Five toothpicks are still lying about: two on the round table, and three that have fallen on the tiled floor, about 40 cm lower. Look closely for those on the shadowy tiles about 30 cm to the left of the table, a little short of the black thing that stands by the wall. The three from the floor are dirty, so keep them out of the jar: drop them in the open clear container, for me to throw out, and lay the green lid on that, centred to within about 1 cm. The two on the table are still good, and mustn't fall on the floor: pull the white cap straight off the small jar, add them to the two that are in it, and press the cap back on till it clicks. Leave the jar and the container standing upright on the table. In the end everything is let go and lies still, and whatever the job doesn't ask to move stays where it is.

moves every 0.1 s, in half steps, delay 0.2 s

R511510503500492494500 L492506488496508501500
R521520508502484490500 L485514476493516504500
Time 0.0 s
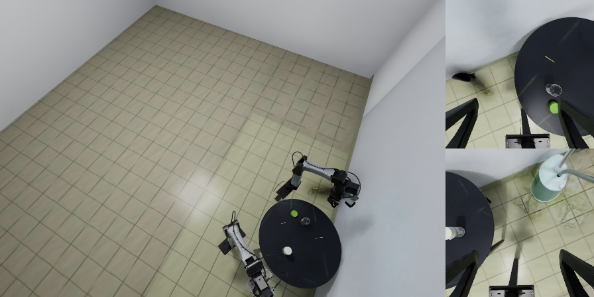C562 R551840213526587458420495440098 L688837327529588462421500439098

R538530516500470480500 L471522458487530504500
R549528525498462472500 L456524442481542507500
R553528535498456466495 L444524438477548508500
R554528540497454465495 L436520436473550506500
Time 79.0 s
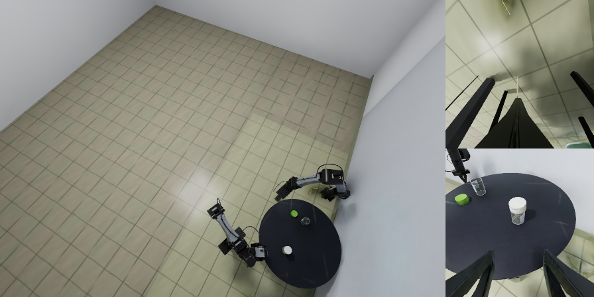C562 R571882256590544497498497400060 L706927359478598501550512414000

L462372417472498505500
L460374414472498505500
L455374413472496505500
L450376410470496506500
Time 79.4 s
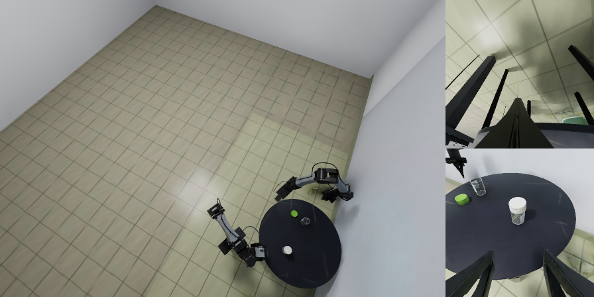C562 R571882256590544497498497400060 L698912351470595494548510413000

L446378408472496508500
L439384407471496511500
L432388405471496511500
L434404411473496512500
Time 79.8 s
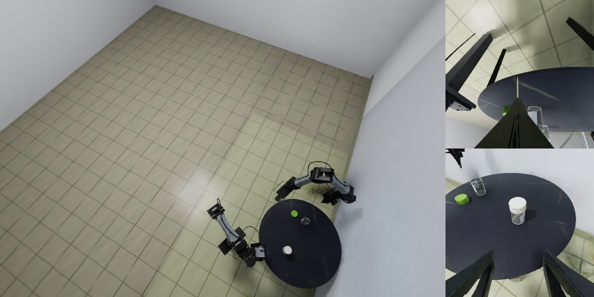C562 R571882256590544497498497400060 L689895340462592487547507412000

L437416416473496512500
L438426424474496514500
L455442444479496509500
L452446441477496511500
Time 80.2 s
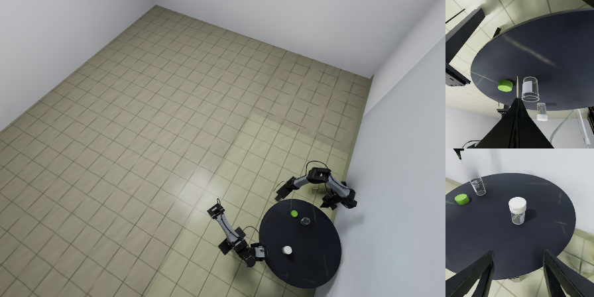C562 R571882256590544497498497400060 L679886329454587481546505411000

L444448435477496516500
L431444425475500521500
L448450442478498515500
L450464445480498516500
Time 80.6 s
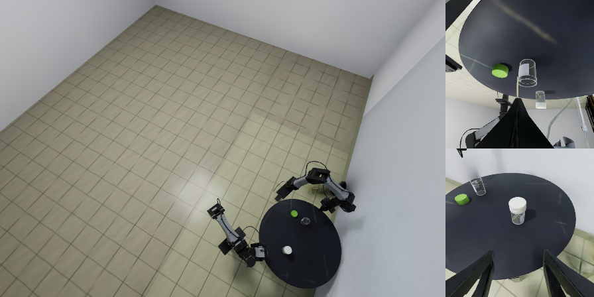C562 R571882256590544497498497400060 L671882322448582477545503411000

L450474448481498518500
L446480446481500518500
L449486452483498519500
L451492463487498521500
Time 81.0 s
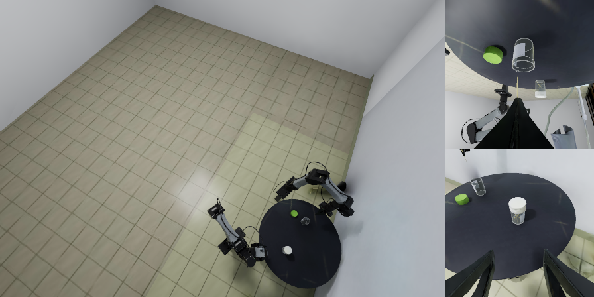C562 R571882256590544497498497400060 L665880315443577473544501410000

L460492475492498518500
L471500484494498514500
L478506488494498511500
L479512492496498510500
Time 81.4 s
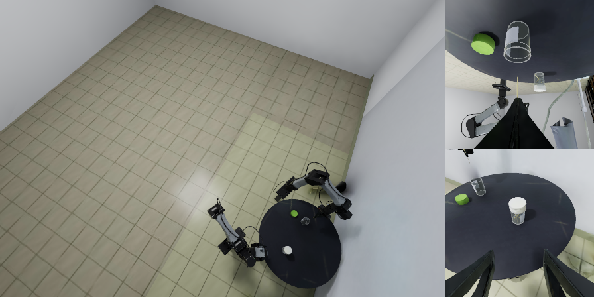C562 R571882256590544497498497400060 L661880311439574470544499410000

L480512494496498510500
L480510494497500511500
L480510494497500511500
L480508494496500510500
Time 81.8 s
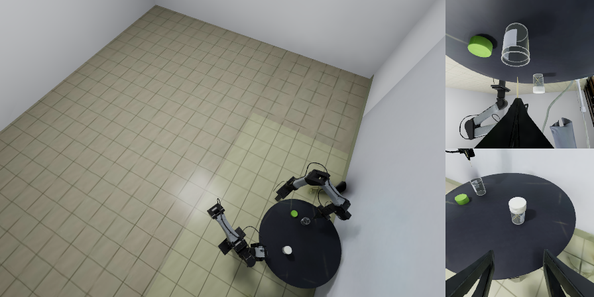C562 R571882256590544497498497400060 L661883311439573469544499410000

L480502494494500508500
L480496494494500508500
L482494492494500508500
L482492492496500507500
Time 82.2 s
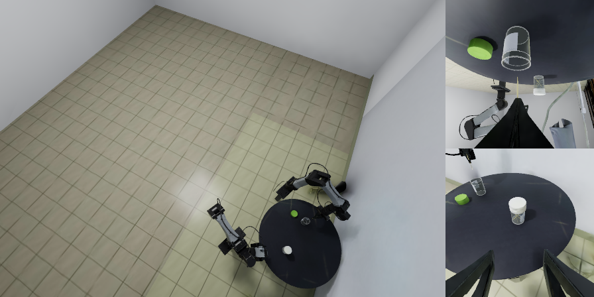C562 R571882256590544497498497400060 L661885311439573470544500410000

L483494494496500507500
L483494494496500507500
L483492494496500507500
L483494494496500507500
L483494494496500507500
L483494494496500507500
L483494494496500507500
L483494494496500507500
L483494494496500507500
L485494493496500507500
L490494496496500504500
L494494497
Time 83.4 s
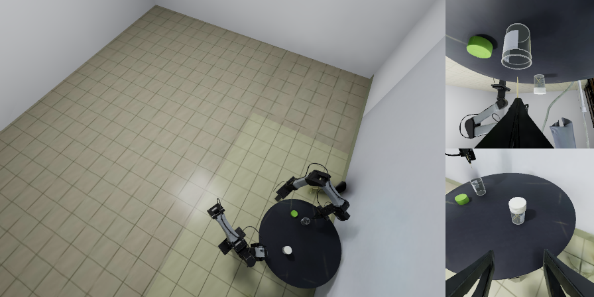C562 R571882256590544497498497400060 L660885310437571469544500410000

L496496498
L496496498
L497498500
L497498500
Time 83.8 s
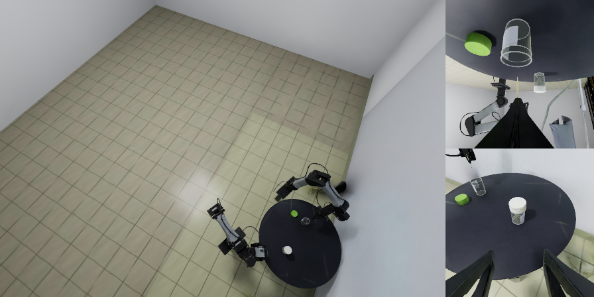C562 R571882256590544497498497400060 L659885310436571469544500410000

L497496500
L497496500
L499496499
L499496499
L499496499
L486498497
L475500497
L475502499
L486500500
L494506500
L497516500
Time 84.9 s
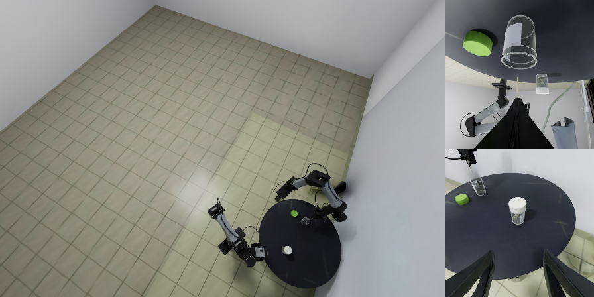C562 R571882256590544497498497400060 L656888310435570470544501410000

L496524501
L496530501
L496530504
L496530504
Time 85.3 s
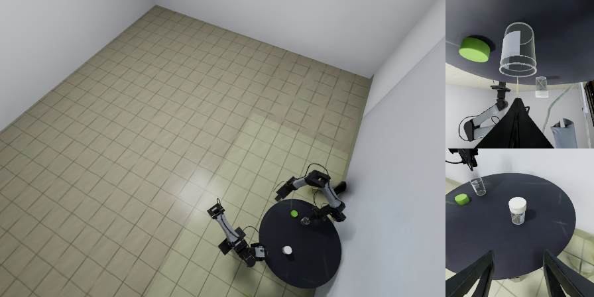C562 R571882256590544497498497400060 L656892309437571468544499410000

L497524503
L496518501
L496510501
L496506501
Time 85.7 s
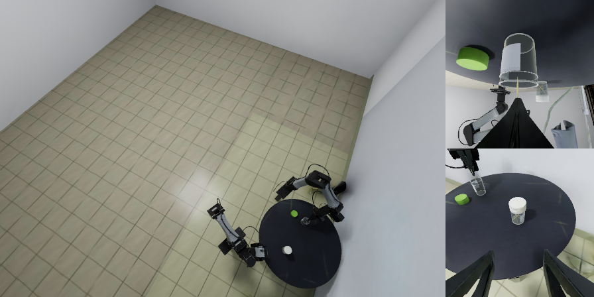C562 R571882256590544497498497400060 L656896310437571468544499410000

L497504500501500501514
L497504500501500501514
L499504501501500501510
L499504501
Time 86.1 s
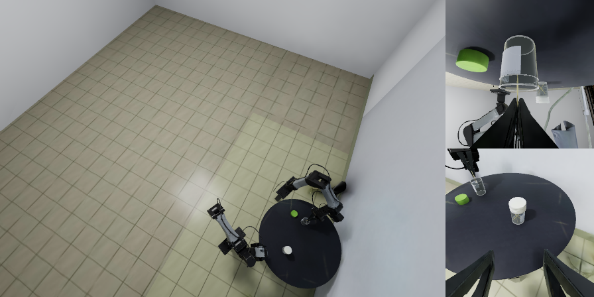C562 R571882256590544497498497400060 L656896310437571468544499410014

L499504501
L499504501
L499466501
L499426501
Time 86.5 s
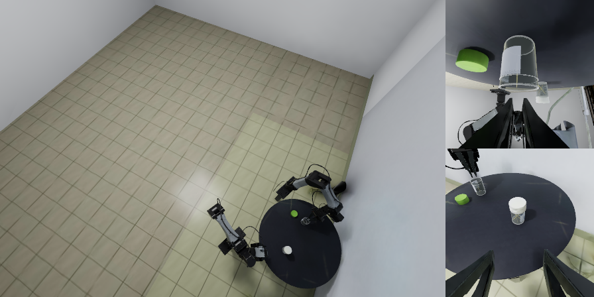C562 R571882256590544497498497400060 L656896310436570468544500410014

L520416506500496494500
L545420510493494481500
L560450531499490476500
L575478550504490472500
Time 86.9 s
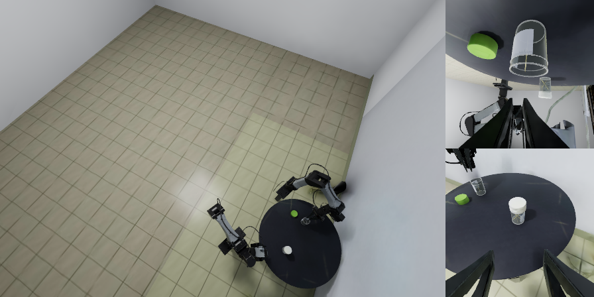C562 R571882256590544497498497400060 L656887312435570470546505412014

L579494560509490469500
L560492545505498473500
L555496549506500472500
L558502555508498473500
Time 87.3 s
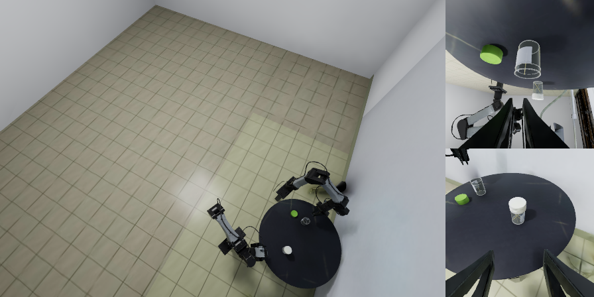C562 R571882256590544497498497400060 L665888320443576470553507416014

L568510568511494471500
L551506554509498475500
L547514555510500476500
L548522562513500476500
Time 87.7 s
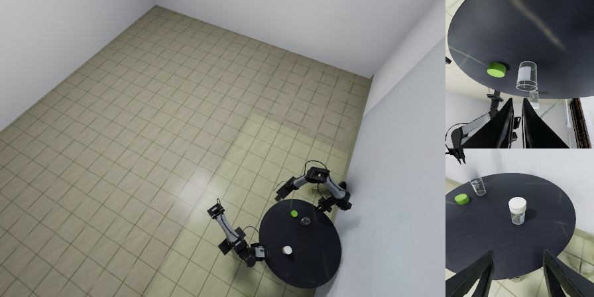C562 R571882256590544497498497400060 L673889327450581471558507419014

L556530574516498476500
L541522558515500481500
L540528556516502482500
L545538559517500483500
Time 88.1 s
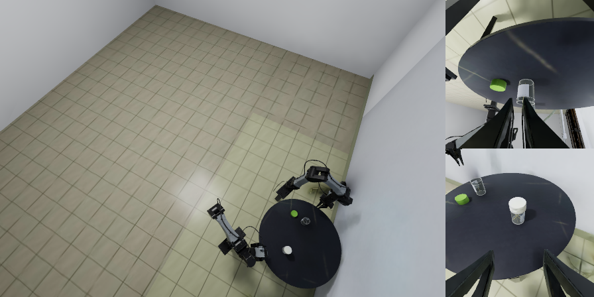C562 R571882256590544497498497400060 L680893335458587473562506421014

L552550569520498484500
L535538557517500489500
L531542556519502491505
L540550556519500488505
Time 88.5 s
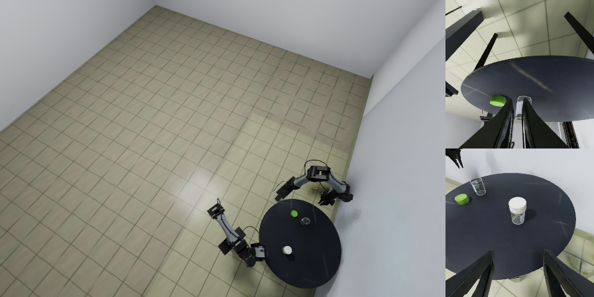C562 R571882256590544497498497400060 L686899342464591477565507424014

L547562563523498486500
L530544554519500491500
L526544553520500492500
L533552555520500489500
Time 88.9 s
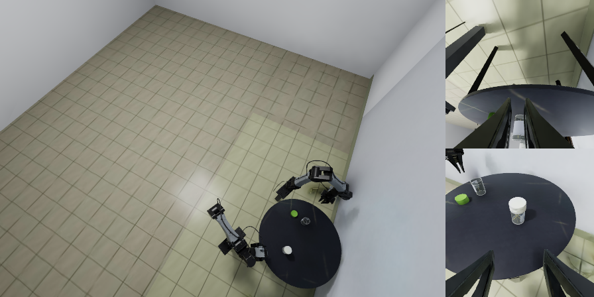C562 R571882256590544497498497400060 L692907348470594482567508426018

L538566560523498489500
L524546552521500493500
L521548551521500493508
L528556553520498489508
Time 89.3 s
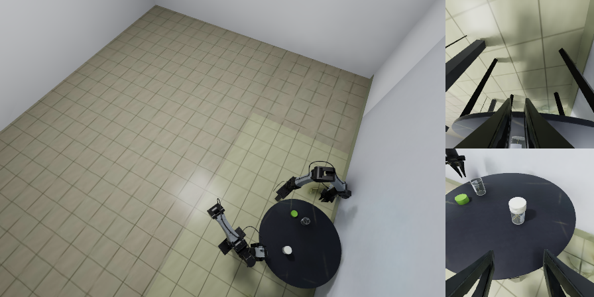C562 R571882256590544497498497400060 L697916353474596488570509429018

L531570562523496489500
L516548551521498496500
L517548550523498495500
L524556552523496489500
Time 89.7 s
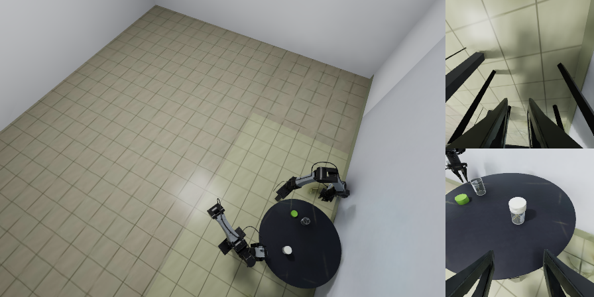C562 R571882256590544497498497400060 L702926358480598494572510431026

L527570560526494489500
L511550553521494496500
L513548551523494495507
L521556554523492489507
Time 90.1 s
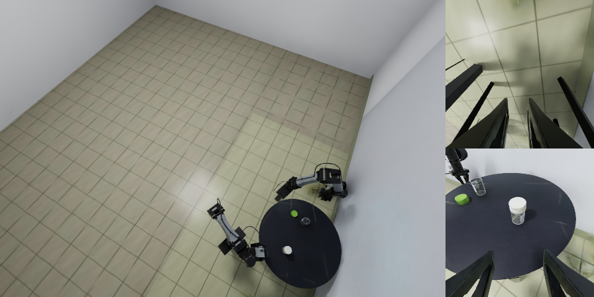C562 R571882256590544497498497400060 L705936363486599500574511433027

L523570561526492489500
L507550554521492496500
L509548553523492495500
L521554554523492489500
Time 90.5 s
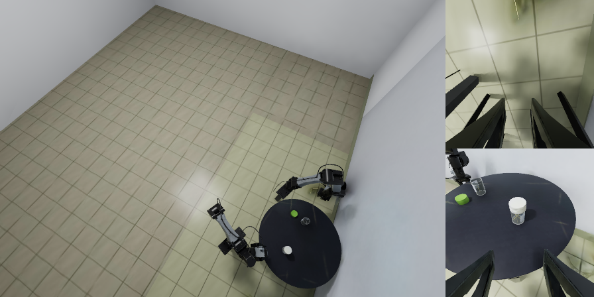C562 R571882256590544497498497400060 L708946368491599506576511436032

L523568561526492489500
L507548554521492496500
L513546554523492495500
L527550554523492486500
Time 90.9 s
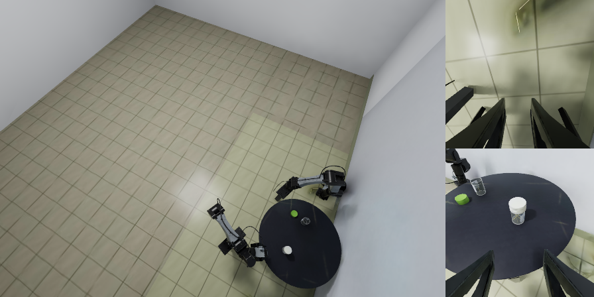C562 R571882256590544497498497400060 L710955372495599511578511439032

L531564562524492485500
L523542553521492491500
L528542553523492489500
L547546555524492482500
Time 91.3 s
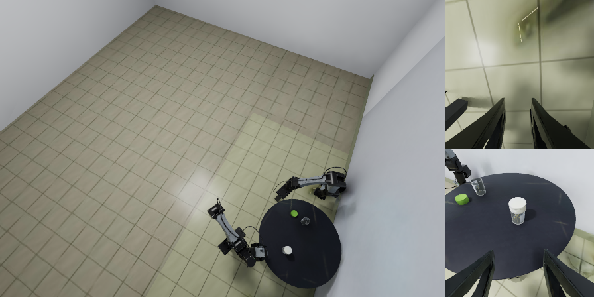C562 R571882256590544497498497400060 L711965377499598517581511442032

L549560561526490481500
L530540554523492489500
L530540554523490486500
L541546558524490482500
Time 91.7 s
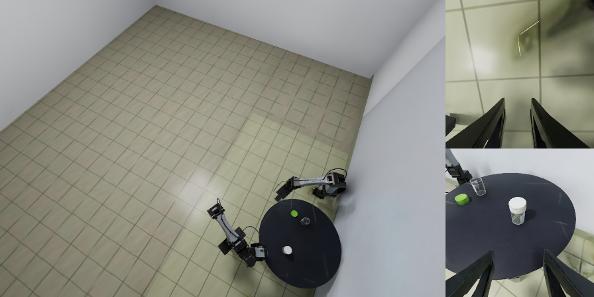C562 R571882256590544497498497400060 L715975382506597525583509445032

L544562563527488479500
L524542554524490488500
L519540551523490489500
L527540549522490485500
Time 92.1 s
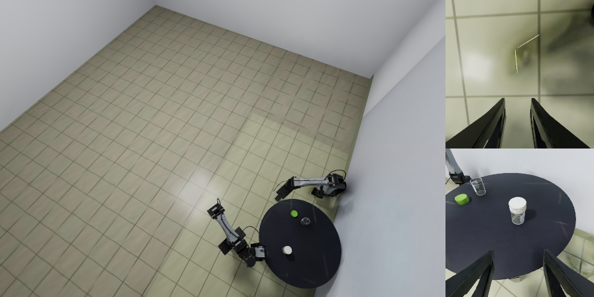C562 R571882256590544497498497400060 L718984387512594531585506448032

L528544550522490485500
L514540547520490489500
L516528543519492491500
L518520536516492493500
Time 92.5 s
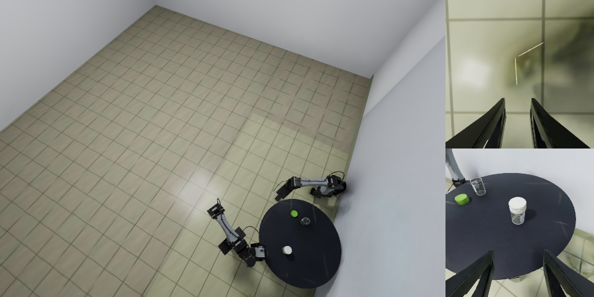C562 R571882256590544497498497400060 L720993391518591537587503451032

L518514530514494495500
L518512527511494495500
L514512526511494495500
L514512526510496496500
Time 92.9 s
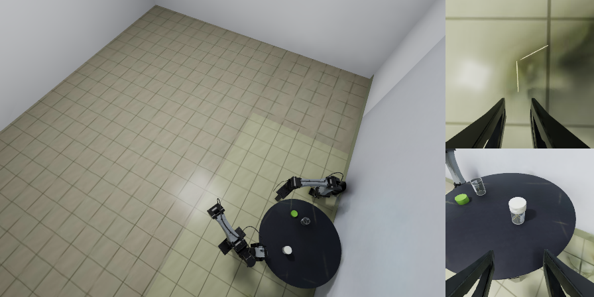C562 R571882256590544497498497400060 L720997392518591538587503451032

L514510526510496496500
L515510524510496496500
L515506524510496496500
L515500524510496496500
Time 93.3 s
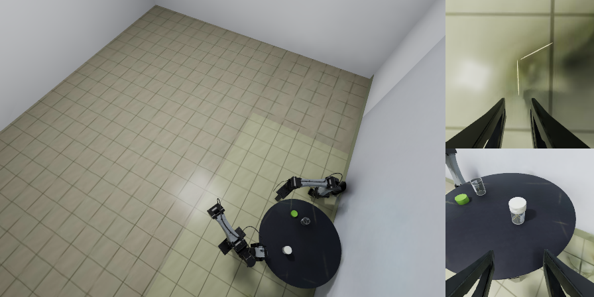C562 R571882256590544497498497400060 L720999392518591538587503452032

L515496524510496496500
L516494523510496496500
L516494523510496496500
L516494523510496496500
L514494523510496496500
L514494523510496496500
L508496520509496497500
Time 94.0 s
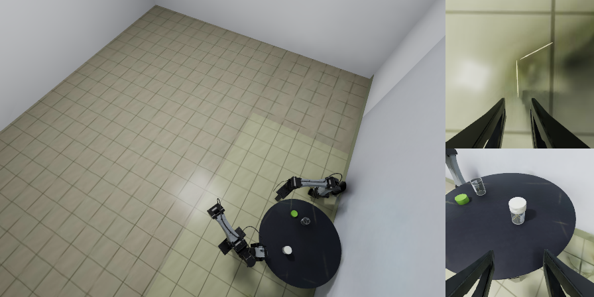C562 R571882256590544497498497400060 L721999392519590539588502452032

L508496517509498497500
L508496517509498497500
L508496517509498497500
L507496516507498499500
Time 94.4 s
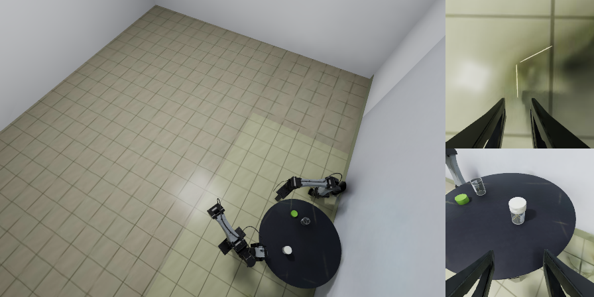C562 R571882256590544497498497400060 L721999393519590540588503452032

L508496514507498499500
L508496514507498499500
L508496514507498499500
L507498516507498499500
L505498514507498499500
L504498513506498500500
L501498513
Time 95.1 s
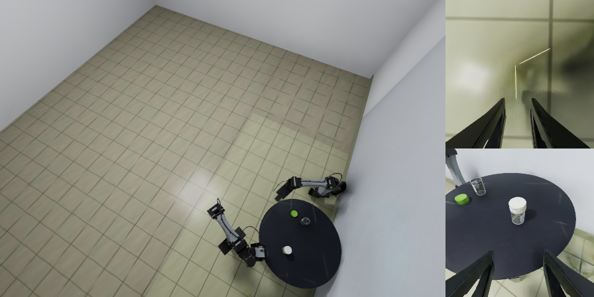C562 R571882256590544497498497400060 L722999393520589541588502453032

L501498510
L500498511
L500498511
L501498510
L501498510
L501498510
L500504514
L498508516
L497512517
L497514514
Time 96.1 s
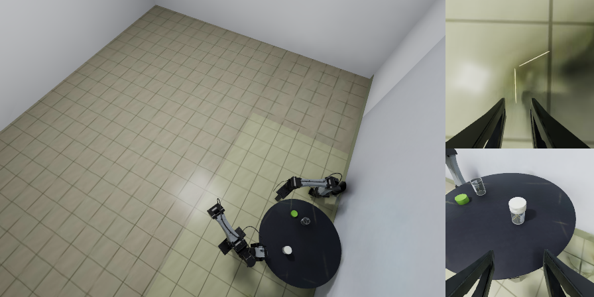C562 R571882256590544497498497400060 L722999394519589541588502453032

L500514514
L502512514
L505514511
L505514509
